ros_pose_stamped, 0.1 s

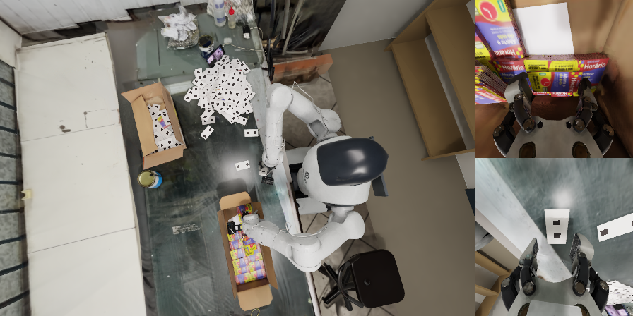R 275 -96 46, 4 13 -99, 95 -31 0, 65. L 442 210 47, 10 1 -99, 8 -100 0, 90. Camera 475 48 1388, -2 -17 -99, -99 12 0
right_pose: {position: {x: 0.2752, y: -0.0957, z: 0.0461}, orientation: {x: -0.807, y: -0.587, z: -0.055, w: 0.039}}
right_gripper: {position: 0.0654}
left_pose: {position: {x: 0.4420, y: 0.2096, z: 0.0466}, orientation: {x: -0.998, y: -0.041, z: -0.051, w: 0.002}}
left_gripper: {position: 0.0899}

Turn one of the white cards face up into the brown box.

right_pose: {position: {x: 0.2756, y: -0.0957, z: 0.0459}, orientation: {x: -0.807, y: -0.587, z: -0.055, w: 0.039}}
right_gripper: {position: 0.0656}
left_pose: {position: {x: 0.4431, y: 0.2110, z: 0.0464}, orientation: {x: -0.998, y: -0.042, z: -0.053, w: 0.003}}
left_gripper: {position: 0.0738}
